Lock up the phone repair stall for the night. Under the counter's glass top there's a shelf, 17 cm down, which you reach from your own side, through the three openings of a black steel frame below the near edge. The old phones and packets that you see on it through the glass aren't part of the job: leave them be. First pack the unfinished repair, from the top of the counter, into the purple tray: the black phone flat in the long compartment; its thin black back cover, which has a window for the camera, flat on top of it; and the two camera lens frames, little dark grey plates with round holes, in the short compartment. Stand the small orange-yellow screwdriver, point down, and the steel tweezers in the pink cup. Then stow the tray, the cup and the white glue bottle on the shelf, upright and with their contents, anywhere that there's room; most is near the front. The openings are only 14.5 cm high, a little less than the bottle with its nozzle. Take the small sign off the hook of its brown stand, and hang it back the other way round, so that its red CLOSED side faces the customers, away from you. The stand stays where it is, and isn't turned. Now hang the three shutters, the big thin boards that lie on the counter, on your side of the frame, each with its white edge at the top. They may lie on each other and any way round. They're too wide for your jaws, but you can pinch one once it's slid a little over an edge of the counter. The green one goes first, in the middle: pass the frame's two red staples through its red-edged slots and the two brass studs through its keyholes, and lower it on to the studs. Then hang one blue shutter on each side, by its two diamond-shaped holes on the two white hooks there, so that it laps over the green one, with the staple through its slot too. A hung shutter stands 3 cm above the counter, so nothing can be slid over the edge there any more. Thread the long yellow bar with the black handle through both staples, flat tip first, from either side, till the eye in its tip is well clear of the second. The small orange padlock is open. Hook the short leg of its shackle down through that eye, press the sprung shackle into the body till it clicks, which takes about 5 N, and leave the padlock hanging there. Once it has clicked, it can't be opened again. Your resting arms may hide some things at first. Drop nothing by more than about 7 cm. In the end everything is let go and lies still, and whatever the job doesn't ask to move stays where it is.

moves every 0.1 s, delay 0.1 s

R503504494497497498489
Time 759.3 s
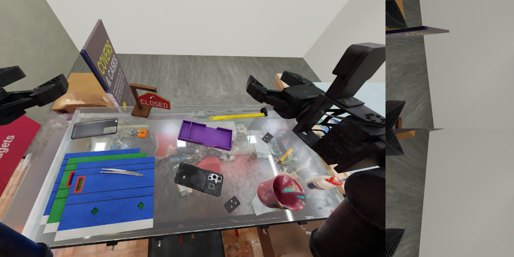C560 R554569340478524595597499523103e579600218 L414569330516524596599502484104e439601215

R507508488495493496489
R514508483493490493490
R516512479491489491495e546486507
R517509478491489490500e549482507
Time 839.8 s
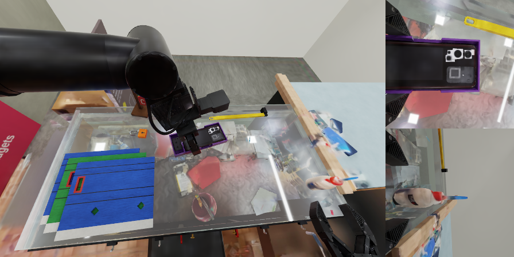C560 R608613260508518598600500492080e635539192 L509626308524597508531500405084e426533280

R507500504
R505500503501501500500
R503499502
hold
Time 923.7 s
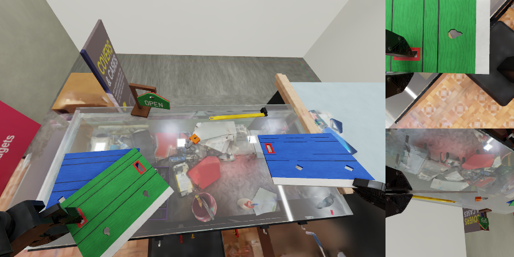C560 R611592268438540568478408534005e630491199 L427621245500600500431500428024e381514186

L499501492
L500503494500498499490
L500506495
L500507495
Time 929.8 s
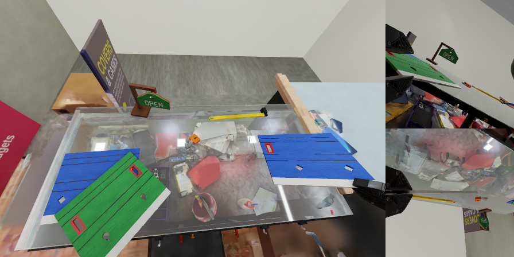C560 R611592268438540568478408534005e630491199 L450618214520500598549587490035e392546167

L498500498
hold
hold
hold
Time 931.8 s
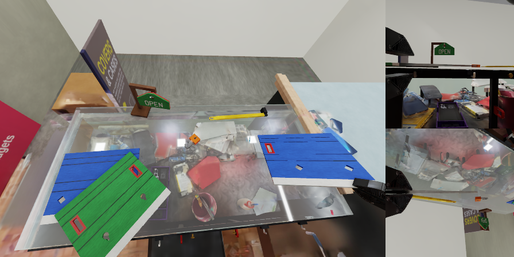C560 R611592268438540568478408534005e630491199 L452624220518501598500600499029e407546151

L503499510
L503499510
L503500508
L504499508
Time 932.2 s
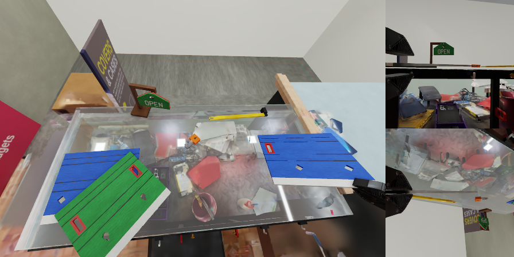C560 R611592268438540568478408534005e630491199 L453624223518501598500600499029e408546151

L504499508
L503499508
L502500505
L501499502500500500471
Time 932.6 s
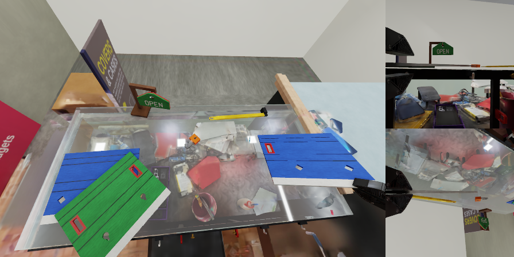C560 R611592268438540568478408534005e630491199 L454624226518500598500600500029e408547151

L500500501500500500471
L500500501500500500480
Le503498497
L500500500500500500495
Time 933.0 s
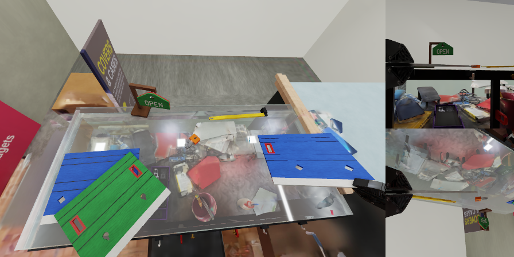C560 R611592268438540568478408534005e630491199 L454624226518500598500600500005e408547151

L500500500500500500495
hold
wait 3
L498487497
L497474494498501500495
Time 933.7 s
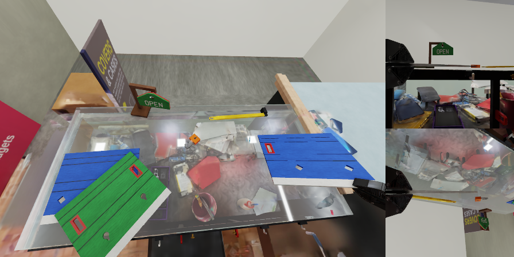C560 R611592268438540568478408534005e630491199 L454623226518500598500600500005e408545151

L490464478494502498495
L485461465491503497495
L483462457489503496495
L483461456489504496495
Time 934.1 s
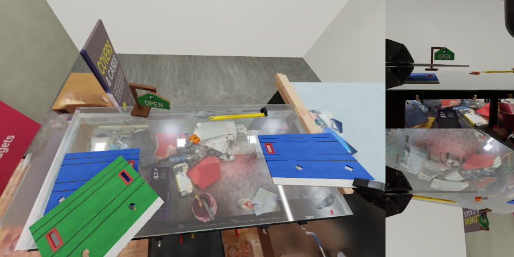C560 R611592268438540568478408534005e630491199 L449609218520507598502600493005e399530156

L482463455488504496495
L482465454487504495495e486449532
L485473458487504495495e496454521
L484479463489503497495
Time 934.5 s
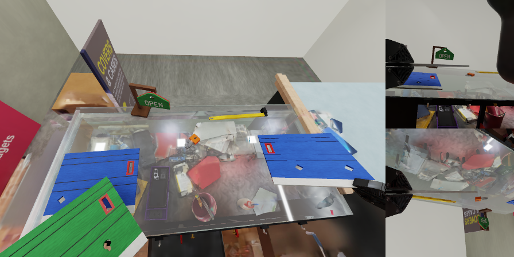C560 R611592268438540568478408534005e630491199 L442595202525519595509597478005e391512168

L485482467490503497495
L491489477493502498495e513470499
L489490476493502499495e518469494
L486490472492502497495
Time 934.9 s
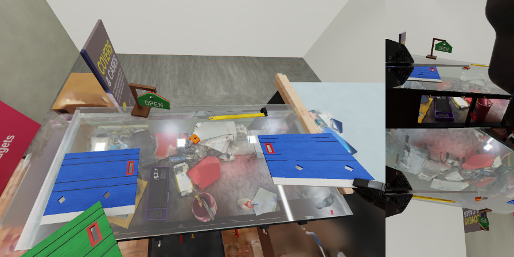C560 R611592268438540568478408534005e630491199 L438589190530529591512593467005e393499171

L483489466490503496495
L488492478493502498495e519478493
L489499478492502497495
L490504471488504493495
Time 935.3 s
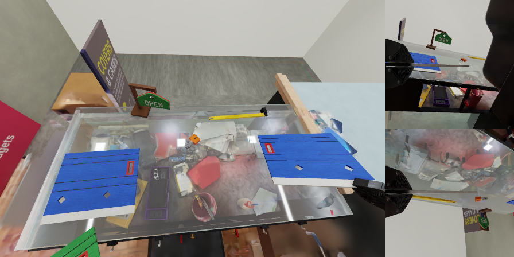C560 R611592268438540568478408534005e630491199 L433586179535537586517588455005e399490169

L492504477490504494495
L498510484490504494495e497503503
L503519484487505491495e494507502
L509526492486506490496
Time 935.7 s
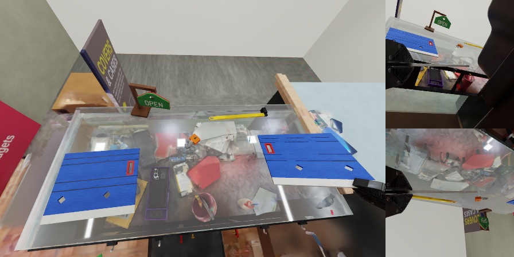C560 R611592268438540568478408534005e630491199 L432590170544547576522577440005e396492172

L516530502487507490495
L513517505493504493495
L516513509494503494495e495504504
L522518512491504493495e495504506
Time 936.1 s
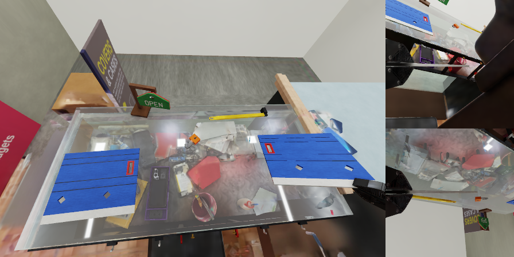C560 R611592268438540568478408534005e630491199 L437599169556553564525563426005e391497176

L523519519492504493495
L525517520492505493495
L527514521492505494495
L528513522493504494495
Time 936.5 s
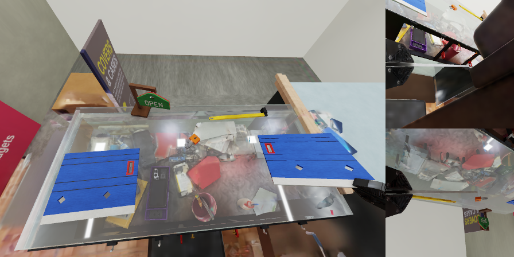C560 R611592268438540568478408534005e630491199 L446607175564556553524550417005e388500179

L519507516495502495495
L520506517495502495495
L525508519494503496495
L530507525494504495495
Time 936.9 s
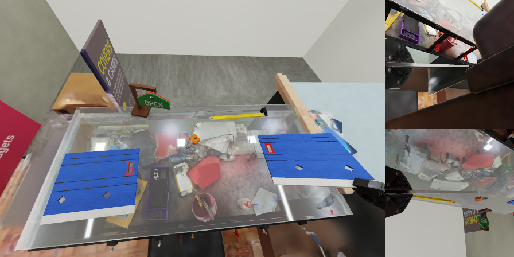C560 R611592268438540568478408534005e630491199 L455612182570557544523541412005e386502183

L520504518496502496495
L520502519496502496495
L525505520494503496495
L530504526495503495495
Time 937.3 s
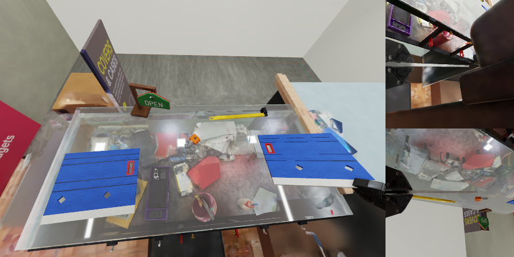C560 R611592268438540568478408534005e630491199 L464615189574557536521532407005e384505185

L521502518497503496495e497510500
L521500519497503496495e498509499
L525502524495502497495
L530501529495503496495
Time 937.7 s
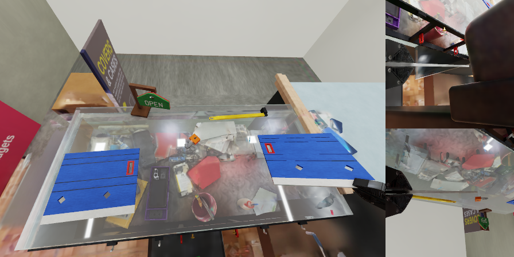C560 R611592268438540568478408534005e630491199 L473617196578556528518523404005e382509186

L522499520497502496495
L522498520498502497495
L525499522495503497495
L531496528495503495496
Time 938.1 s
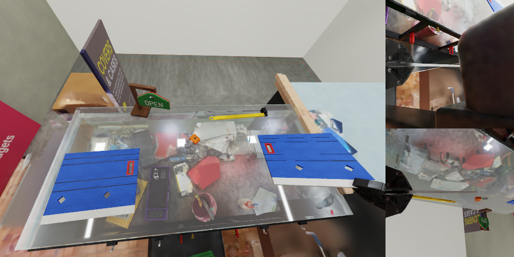C560 R611592268438540568478408534005e630491199 L483618206581555520514514402005e380516189

L522497520498502497495
L522496519498503497495
L524498521495503497495
L526496524497503496495
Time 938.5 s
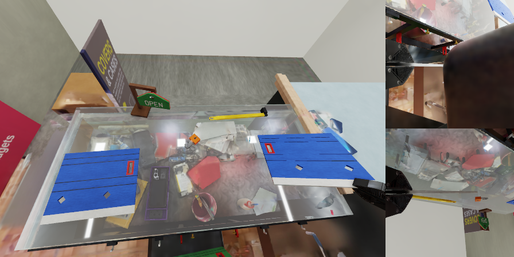C560 R611592268438540568478408534005e630491199 L490619212583554514512508401005e378522193

L523495519498502496495
L515496511499501498495
L512497509499502498495
L511498509498502498495
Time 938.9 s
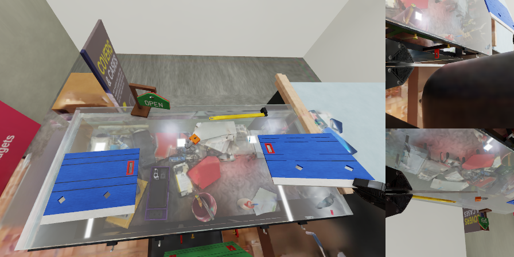C560 R611592268438540568478408534005e630491199 L497618218585552510510505401005e377530199

L511498510499501498495
L509497507499501499495
L509497505499501499495
L508497506499501498495
